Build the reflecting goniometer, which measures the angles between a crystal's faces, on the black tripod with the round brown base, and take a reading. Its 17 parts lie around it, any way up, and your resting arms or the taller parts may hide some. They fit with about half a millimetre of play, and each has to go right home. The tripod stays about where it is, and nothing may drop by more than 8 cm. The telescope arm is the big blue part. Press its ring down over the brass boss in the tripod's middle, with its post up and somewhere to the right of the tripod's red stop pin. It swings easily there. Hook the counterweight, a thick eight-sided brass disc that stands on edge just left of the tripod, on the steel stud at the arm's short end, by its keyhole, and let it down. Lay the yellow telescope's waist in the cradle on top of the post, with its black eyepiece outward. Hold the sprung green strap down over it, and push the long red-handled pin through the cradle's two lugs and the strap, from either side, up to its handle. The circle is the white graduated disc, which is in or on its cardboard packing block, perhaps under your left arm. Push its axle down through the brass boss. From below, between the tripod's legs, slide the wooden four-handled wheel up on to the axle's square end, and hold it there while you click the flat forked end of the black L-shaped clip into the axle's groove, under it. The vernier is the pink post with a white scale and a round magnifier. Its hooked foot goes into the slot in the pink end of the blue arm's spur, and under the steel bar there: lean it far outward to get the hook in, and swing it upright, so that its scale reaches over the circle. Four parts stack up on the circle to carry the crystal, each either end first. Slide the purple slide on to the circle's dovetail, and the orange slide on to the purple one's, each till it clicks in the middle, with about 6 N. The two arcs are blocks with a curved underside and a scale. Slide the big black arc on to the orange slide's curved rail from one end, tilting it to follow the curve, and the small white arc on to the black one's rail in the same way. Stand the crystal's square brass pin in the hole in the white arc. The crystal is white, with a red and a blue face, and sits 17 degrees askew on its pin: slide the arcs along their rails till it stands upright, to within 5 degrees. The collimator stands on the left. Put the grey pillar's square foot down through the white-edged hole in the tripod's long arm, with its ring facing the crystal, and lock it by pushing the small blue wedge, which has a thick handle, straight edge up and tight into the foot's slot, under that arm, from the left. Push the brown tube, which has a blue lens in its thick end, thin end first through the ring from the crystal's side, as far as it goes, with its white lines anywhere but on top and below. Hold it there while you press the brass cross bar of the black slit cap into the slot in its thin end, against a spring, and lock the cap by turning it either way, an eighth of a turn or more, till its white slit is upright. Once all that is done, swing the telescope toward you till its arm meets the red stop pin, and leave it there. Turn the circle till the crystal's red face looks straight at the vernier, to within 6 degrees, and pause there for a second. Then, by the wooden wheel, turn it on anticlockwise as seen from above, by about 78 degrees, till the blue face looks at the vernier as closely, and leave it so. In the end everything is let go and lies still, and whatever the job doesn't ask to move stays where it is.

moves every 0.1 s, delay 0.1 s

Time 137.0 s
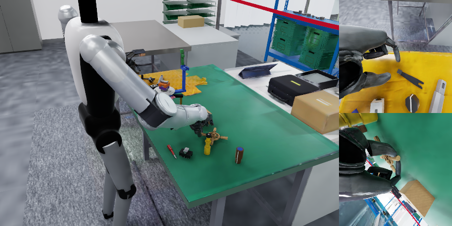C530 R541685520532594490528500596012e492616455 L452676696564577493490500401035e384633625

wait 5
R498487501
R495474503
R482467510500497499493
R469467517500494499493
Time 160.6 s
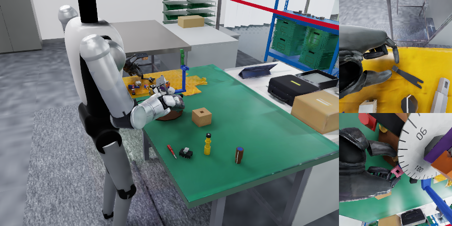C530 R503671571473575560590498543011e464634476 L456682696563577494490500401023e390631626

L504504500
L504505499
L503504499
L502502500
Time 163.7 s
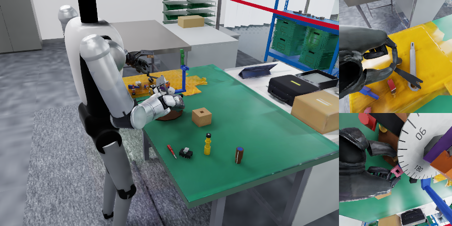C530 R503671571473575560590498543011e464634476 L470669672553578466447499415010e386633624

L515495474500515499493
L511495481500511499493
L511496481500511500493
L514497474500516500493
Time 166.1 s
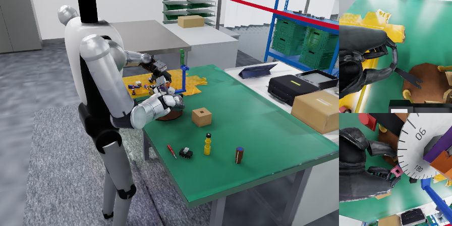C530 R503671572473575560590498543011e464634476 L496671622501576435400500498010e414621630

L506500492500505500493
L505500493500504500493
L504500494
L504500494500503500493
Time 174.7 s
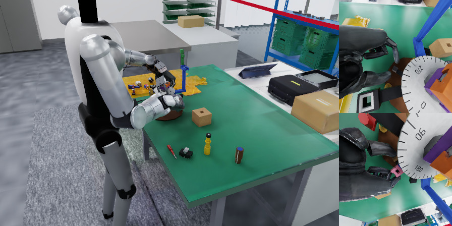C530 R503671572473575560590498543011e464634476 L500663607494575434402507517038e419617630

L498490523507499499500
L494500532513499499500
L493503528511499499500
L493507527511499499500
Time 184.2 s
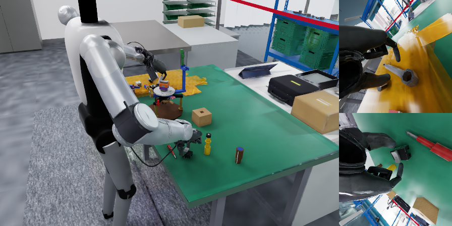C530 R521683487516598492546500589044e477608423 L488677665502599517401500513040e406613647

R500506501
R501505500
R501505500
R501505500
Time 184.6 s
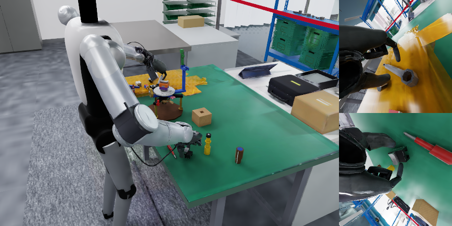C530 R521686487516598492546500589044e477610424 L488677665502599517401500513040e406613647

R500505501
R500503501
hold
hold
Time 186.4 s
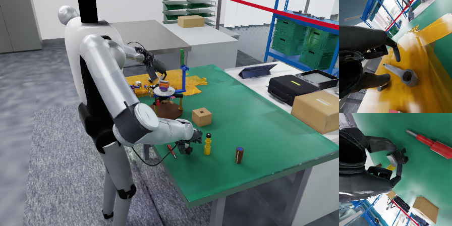C530 R521681488514599492546501589029e478608423 L488677665502599517401500513040e406613647

R494456522502499504490
R491455531503498506490
R490453537504497507490
R491453537505498507490
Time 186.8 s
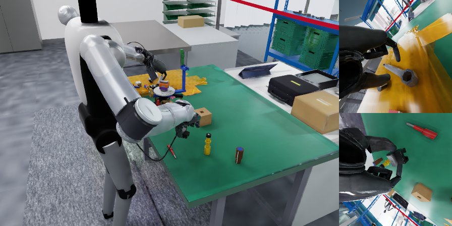C530 R517664497505600495544503590029e481604422 L488677665502599517401500513040e406613647

R490453538505498507490
R490453538504498507490
R490453539505497507490
R490453539505497507490
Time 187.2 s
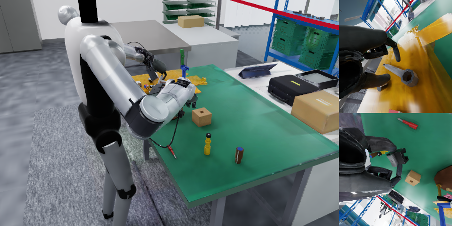C530 R512646511492600500542503591029e486605428 L488677665502599517401500513040e406613647

R489453538505498507490
R489452539505498507490
R488456541505498508490
R487458544506497509490
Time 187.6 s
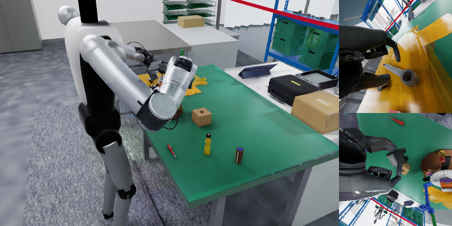C530 R507628526480598504539504592029e493608442 L488677665502599517401500513040e406613647

R487474541505497508490e517495535
R489487538505498507490e514492526
R490496534503498508490
R493497522502499505490
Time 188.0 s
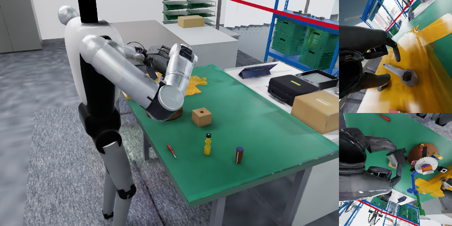C530 R502619543466594511535502594029e499608456 L488677665502599517401500513040e406613647

R492504523502499505490
R490510528503499507490e502501518
R487512533503498508490e500502522
R493508521502498504490
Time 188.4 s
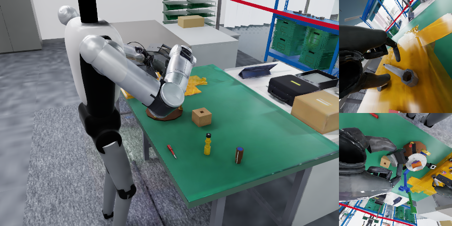C530 R499622552459590513534502594029e499610464 L488677665502599517401500513040e406613647

R491508522502498505490
R490512527503499507490
R487514533503498508490
R491510522502499506490
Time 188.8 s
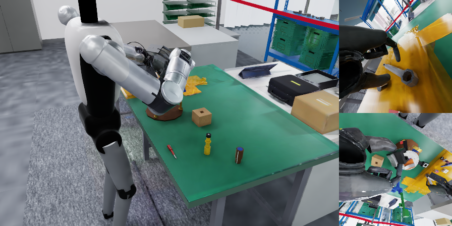C530 R495626563452586516532501595029e498611471 L488677665502599517401500513040e406613647

R491509522502499506490
R490512527503498507490
R487514531503498507490
R491509522502499505490
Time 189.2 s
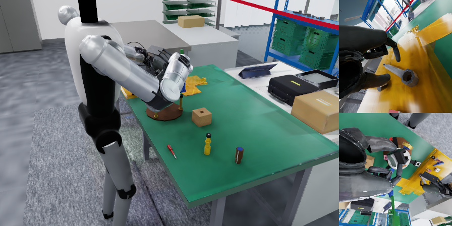C530 R492631573444581518530500595029e495613480 L488677665502599517401500513040e406613647

R492507518502499505490
R494506517502499504490
R494506516501499504490
R495505514501499503490
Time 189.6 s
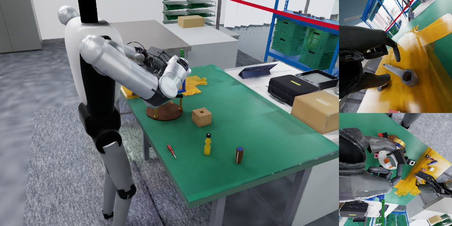C530 R489634581437576519529500596029e493613488 L488677665502599517401500513040e406613647

R496504511
R497503509501499502490
R498502507
R498502506
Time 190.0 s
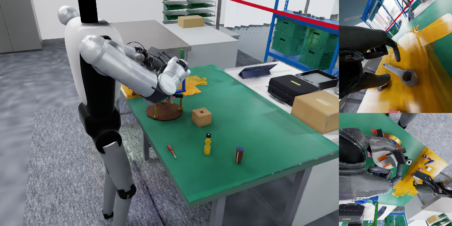C530 R487636584435574519528500596029e492612492 L488677665502599517401500513040e406613647

R498501505501500501490
R498501505
R498502505500500501490
R498502504
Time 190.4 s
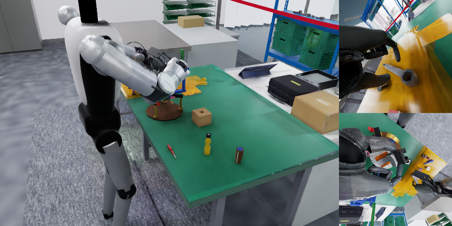C530 R487637586434573520528499596029e491612493 L488677665502599517401500513040e406613647

R499501502
hold
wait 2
R500500500500499497490
R500501500500499493490
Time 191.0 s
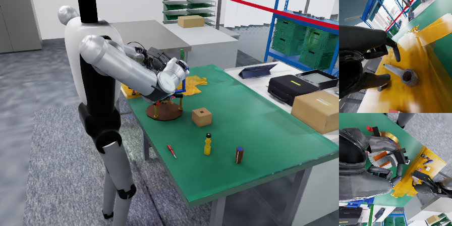C530 R486637587435573519528499596029e491612494 L488677665502599517401500513040e406613647

R500501500499500491490
R502503499498500491490
R501501499499500495490
hold
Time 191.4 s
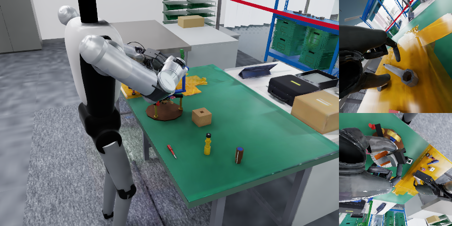C530 R486638587443581517527498596029e492612494 L488677665502599517401500513040e406613647

hold
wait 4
R501501499
R502501498
R502501498500500498490
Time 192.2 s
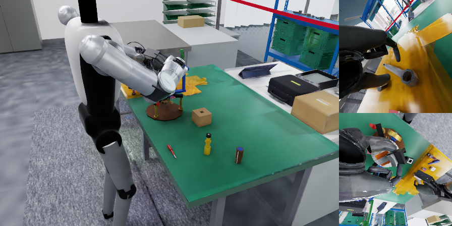C530 R487638587444581518527498596029e492612493 L488677665502599517401500513040e406613647

R501501499499500497490
R500502500499500496490
R501502500499500496490
R501501500499500497490
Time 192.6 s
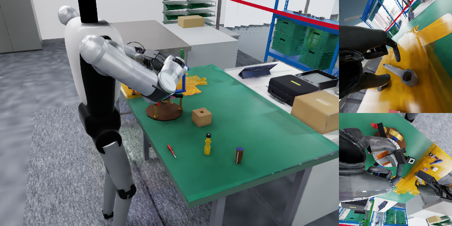C530 R487639586447583517527498596029e492612493 L488677665502599517401500513040e406613647

R501500499
R501500499
R501501500499500498490
hold
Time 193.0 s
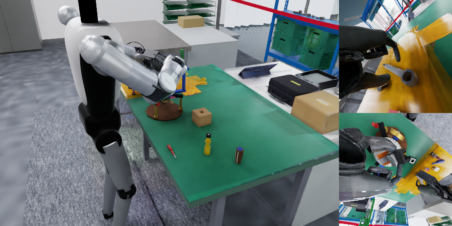C530 R488639586449584517528498596029e492611493 L488677665502599517401500513040e406613647

R500501500500499500490
hold
R501501500
R501500500500500501490
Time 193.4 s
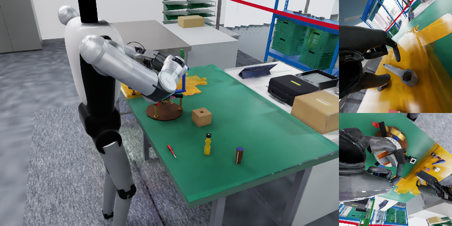C530 R488639586449584516527498596029e492611493 L488677665502599517401500513040e406613647

hold
R501500500
R501501500
R501501500500500499490
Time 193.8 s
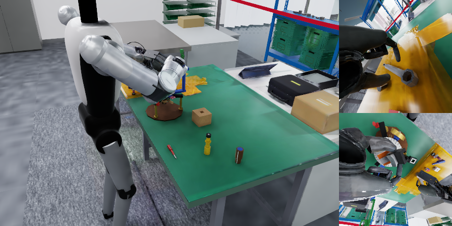C530 R488639586448584516527498596029e492611493 L488677665502599517401500513040e406613647

hold
hold
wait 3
R502501499499500497490
R503501499499500494490
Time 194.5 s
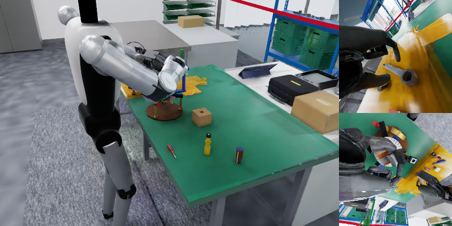C530 R489639586449585516527498596029e493611493 L488677665502599517401500513040e406613647

R504501499498500492490
R504502499498500492490
R503502499498500491490
R503502499497500491490
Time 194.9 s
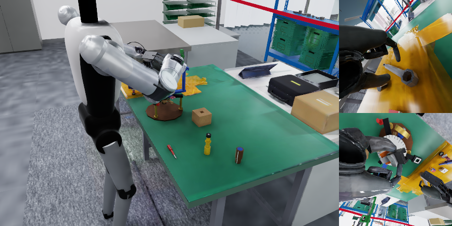C530 R490640586459590514527498596029e493610493 L488677665502599517401500513040e406613647

R503501499497499491490
R504501499498499491490
R504501499498500491490
R504501499498500491490
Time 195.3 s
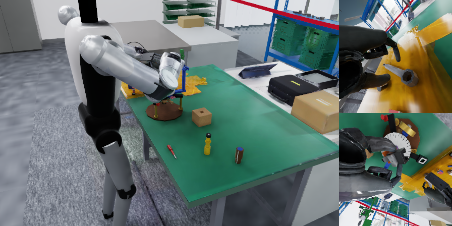C530 R492641585473596510527498596029e494609493 L488677665502599517401500513040e406613647

R504501499498500491490
R504501499497500491490
R504501499497500490490
R504500499497500489490
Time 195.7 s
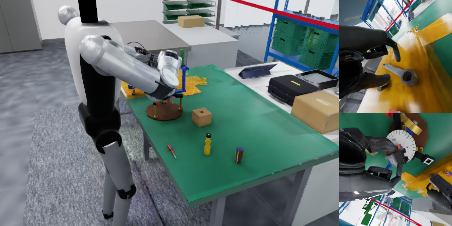C530 R493642585484598507526498596029e495608493 L488677665502599517401500513040e406613647

R504500499497500489490
R505500499497500488490
R507500499496500487490
R507500499496500486490
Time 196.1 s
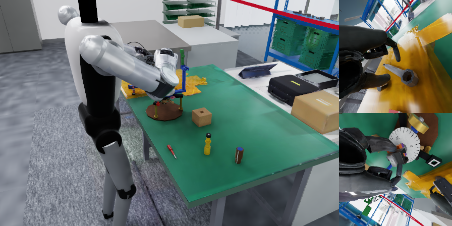C530 R494642584499600503525498597029e495607494 L488677665502599517401500513040e406613647

R507500499497501489490
R505499499498501492490e495504503
R505499499498501493490e494505503
R503500500499500494490
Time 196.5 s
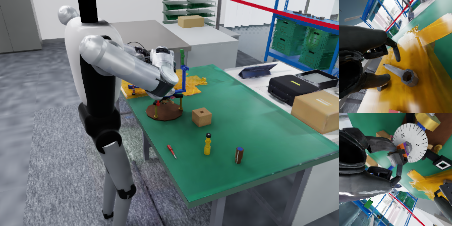C530 R496642584513599498525498597029e495607495 L488677665502599517401500513040e406613647

R503500500499500497490
R503500500
R503500500
R502499500
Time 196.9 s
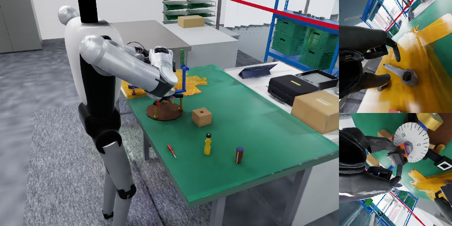C530 R496642584517599498525498597029e494608496 L488677665502599517401500513040e406613647

R502499500
R502500500
R502500500
R502500500
R502500500
R502500500
R502500500
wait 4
R500500500500500497490
R500500500499500495490
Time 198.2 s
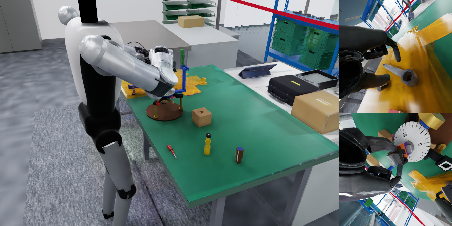C530 R497642584518598497526498597029e494608496 L488677665502599517401500513040e406613647

R498500500498500495490
R499500500498500495490
R499500500499499495490e493506503
R499500500499499494490e492508503
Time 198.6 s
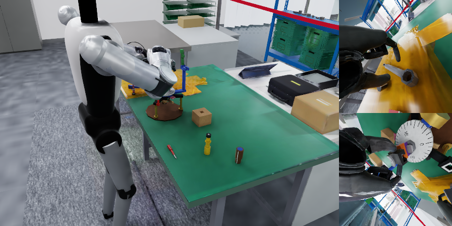C530 R497642584525597495526499597029e493608497 L488677665502599517401500513040e406613647

R497500500499500496490
R497500501499500496490
R498500500499499495490
R498500500498499494490
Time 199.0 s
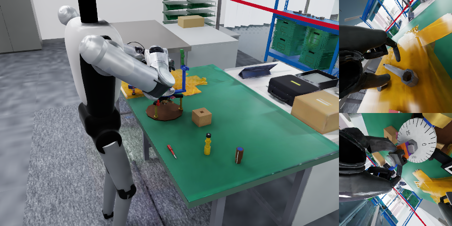C530 R497642584533594493526498597029e491610498 L488677665502599517401500513040e406613647

R498500500499500497490e495504503
Re495504501
hold
hold
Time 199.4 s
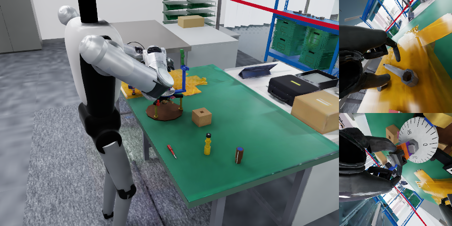C530 R497642584536593492526498597029e490610499 L488677665502599517401500513040e406613647

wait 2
R498500500499499498490
R498500500498499496490
R498500501498499495490
R497500501498500495490
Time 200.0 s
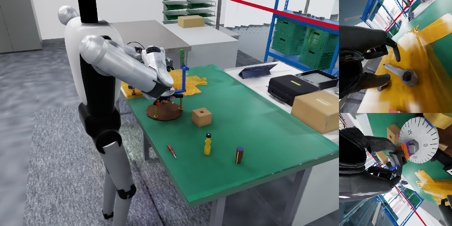C530 R497642584539592491525499597029e490610499 L488677665502599517401500513040e406613647

R497500501499500495490e492506504
R497500501499499495490e491507503
R496501501499499496490
R496501501498500495490
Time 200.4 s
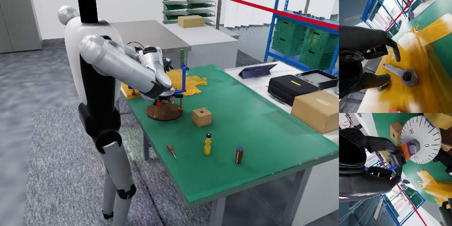C530 R497642584546588489525499597029e488612500 L488677665502599517401500513040e406613647

R496500501499500497490
R496500501
R496500501
R496501501
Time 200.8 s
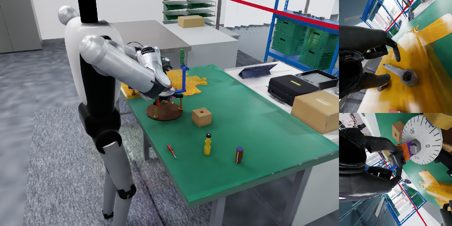C530 R497642584549586487526499597029e487612501 L488677665502599517401500513040e406613647

R496501501
R497500501
R497500501
R497500501
R497500501
R497501501
R497501501
R497500501
R497500501
R498500500500499502490
R500500500501500504490
R501500500503500509490
R501500500504500512490
R503501499503501514490
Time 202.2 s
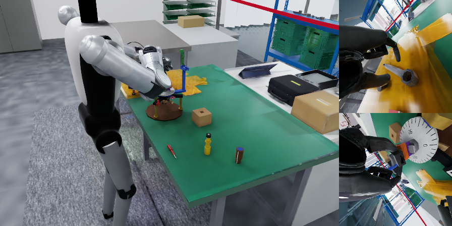C530 R495642584539592491525499597029e488612500 L488677665502599517401500513040e406613647

R505501498503502515490
R506502497504502516490
R506503497504501516490
R505504497502501513490
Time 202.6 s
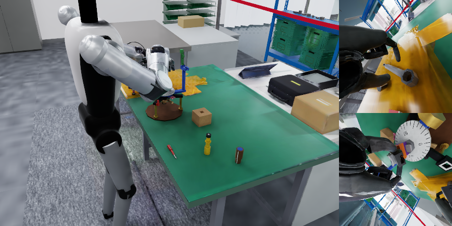C530 R496641584517599498525498597029e489612498 L488677665502599517401500513040e406613647

R504504497501501510490
R503504497500501506490
R503504497
R503504497
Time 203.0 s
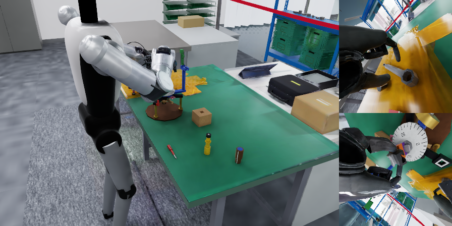C530 R496641584508600500525498597029e490612497 L488677665502599517401500513040e406613647

R503504498
R503504498
R503504498
R503503497
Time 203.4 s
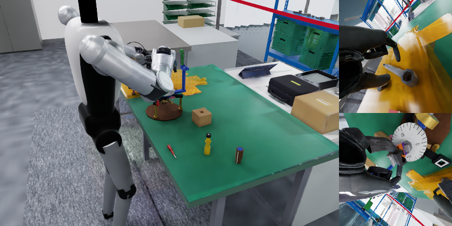C530 R496641584507600500525498597029e490612497 L488677665502599517401500513040e406613647

R503503497
R503503498
R503503498
R503503498
R503503498
R503503498
R501502499499500497490
R499500500498500494490
R498500501498500495490
R498499501
R499499501
